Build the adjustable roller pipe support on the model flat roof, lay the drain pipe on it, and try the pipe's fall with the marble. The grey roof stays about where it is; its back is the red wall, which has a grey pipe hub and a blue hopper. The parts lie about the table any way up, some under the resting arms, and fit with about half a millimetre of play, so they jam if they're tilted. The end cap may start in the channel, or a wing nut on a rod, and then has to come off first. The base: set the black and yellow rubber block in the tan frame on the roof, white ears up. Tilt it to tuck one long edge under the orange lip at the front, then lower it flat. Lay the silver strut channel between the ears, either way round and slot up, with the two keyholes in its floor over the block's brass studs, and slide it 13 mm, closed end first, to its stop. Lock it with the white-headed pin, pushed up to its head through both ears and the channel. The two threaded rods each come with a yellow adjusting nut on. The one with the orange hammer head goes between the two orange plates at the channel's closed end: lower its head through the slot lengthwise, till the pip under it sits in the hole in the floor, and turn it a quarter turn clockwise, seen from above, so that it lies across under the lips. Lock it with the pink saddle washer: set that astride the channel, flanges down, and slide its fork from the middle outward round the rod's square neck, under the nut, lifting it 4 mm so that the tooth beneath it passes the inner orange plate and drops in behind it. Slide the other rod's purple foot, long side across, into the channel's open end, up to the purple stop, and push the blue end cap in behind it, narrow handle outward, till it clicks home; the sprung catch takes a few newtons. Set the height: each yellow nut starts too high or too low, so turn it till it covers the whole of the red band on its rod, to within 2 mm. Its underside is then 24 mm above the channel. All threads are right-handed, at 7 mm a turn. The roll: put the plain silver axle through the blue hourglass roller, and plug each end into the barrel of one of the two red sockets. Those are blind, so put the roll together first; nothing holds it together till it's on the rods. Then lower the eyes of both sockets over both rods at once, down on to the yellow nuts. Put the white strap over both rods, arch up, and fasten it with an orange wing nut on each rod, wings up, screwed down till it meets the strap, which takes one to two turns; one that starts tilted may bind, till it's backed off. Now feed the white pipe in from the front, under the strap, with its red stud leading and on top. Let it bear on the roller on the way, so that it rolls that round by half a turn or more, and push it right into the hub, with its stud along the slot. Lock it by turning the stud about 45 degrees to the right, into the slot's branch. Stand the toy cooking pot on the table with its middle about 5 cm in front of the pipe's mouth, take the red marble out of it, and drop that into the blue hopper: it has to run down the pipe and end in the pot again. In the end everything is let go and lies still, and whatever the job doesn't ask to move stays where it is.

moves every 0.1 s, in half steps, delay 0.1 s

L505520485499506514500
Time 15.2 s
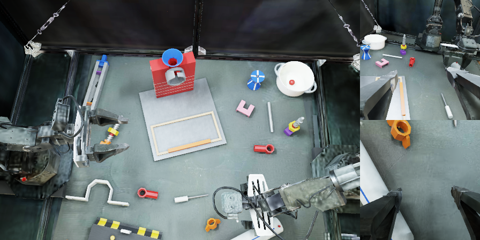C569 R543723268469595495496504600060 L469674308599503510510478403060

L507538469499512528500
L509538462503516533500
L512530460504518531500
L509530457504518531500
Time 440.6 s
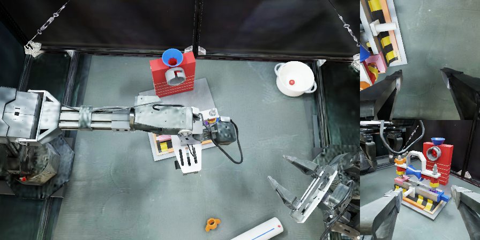C569 R558682290422496563563496578059 L501695300502600497516497401048

L537534440497542497505
L538534438499542496506
L538532438499544496500
L537534434499544496500
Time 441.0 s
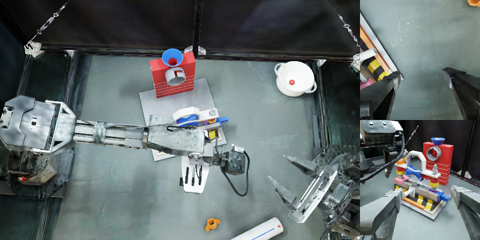C569 R558682290422496563563496578059 L508702289502600496485497401055

L536532435497544494500
L534532437497544494500
L533534438497542494500
L531536436497542494505
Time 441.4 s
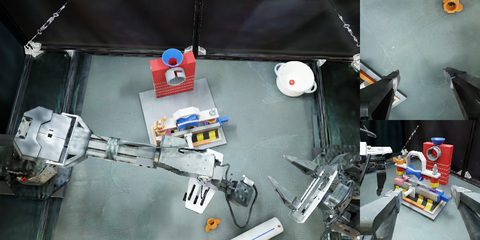C569 R558682290422496563563496578059 L514708279503600495459497409055

L531534436498544491505
L530534435496544493500
L529532439496540493500
L519522456499526496500
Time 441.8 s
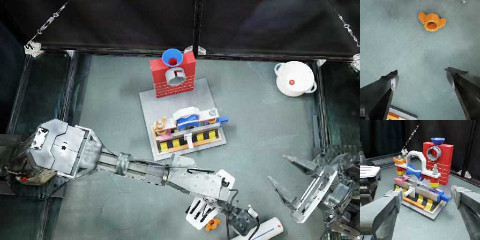C569 R558682290422496563563496578059 L519715269504600493436498423059

L519512461497522494500
L519512464497524494500
L519512464497522494500
L516508467497518494500
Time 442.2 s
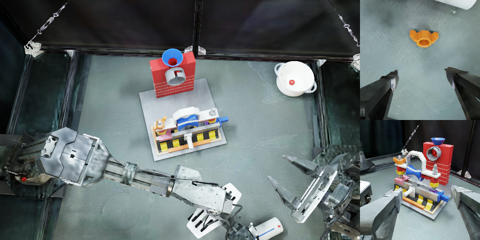C569 R558682290422496563563496578059 L522718264505600493426499432059

L511504474497514494500
L508504479497512497500
L505506482497510497500
L504508480499510499500
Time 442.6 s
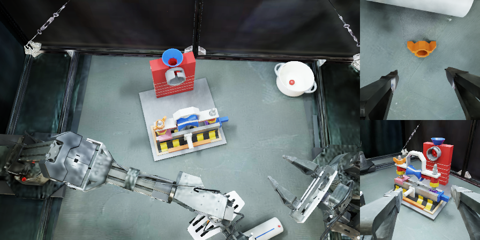C569 R558682290422496563563496578059 L523720261506599492422500438059

L504510480499512499500
L502512479497512500500
L502504485497508500500
L505498487
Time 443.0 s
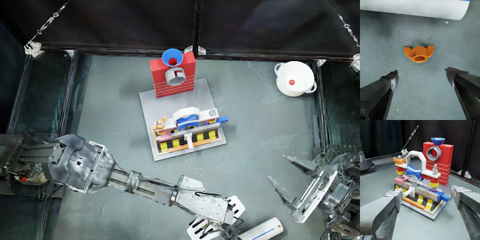C569 R558682290422496563563496578059 L523722260505600492418499442059

L503496492
L502496490
L502496490
L502494490
L500496492
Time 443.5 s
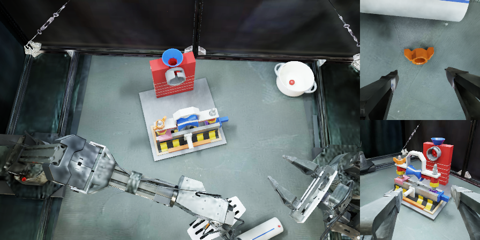C569 R558682290422496563563496578059 L524722259506599491418499443059

L502500496
hold
hold
hold
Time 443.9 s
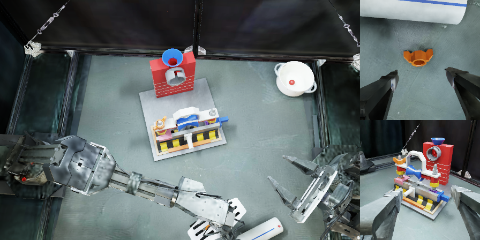C569 R558682290422496563563496578059 L524722258506599491418499443059

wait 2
L497522500
L496538501501498501500
L494538503
L496538501
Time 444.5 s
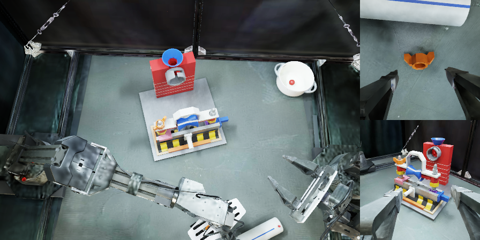C569 R558682290422496563563496578059 L524725258506599490418500443059

L497538500
L497538500
L499534501
L500528500503498500500
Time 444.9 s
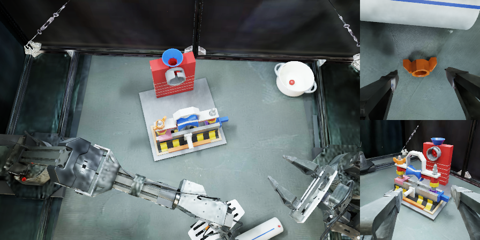C569 R558682290422496563563496578059 L525730258506599490418499443059

L500524500
L499518499
L497520500
L499520501
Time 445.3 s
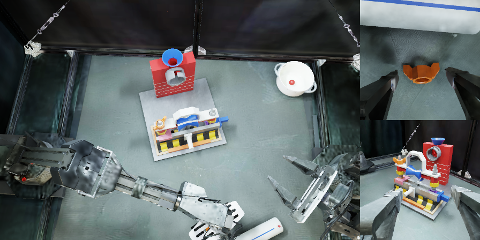C569 R558682290422496563563496578059 L525733257507599491418500443059

L497520503
L496514501
L494508503
L496506501
